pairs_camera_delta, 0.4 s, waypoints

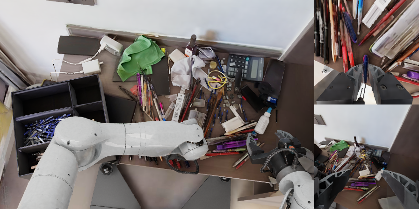R 315 94 932, -13 -57 81, 99 -13 6, 79. L 94 181 1137, 1 32 95, 92 -37 12, 10. Camera 1148, 0 -32 -95

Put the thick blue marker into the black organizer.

L: position x=-9 y=-28 z=-81 rotation rx=+0.3 ry=+0.8 rz=+0.2 grip=-10
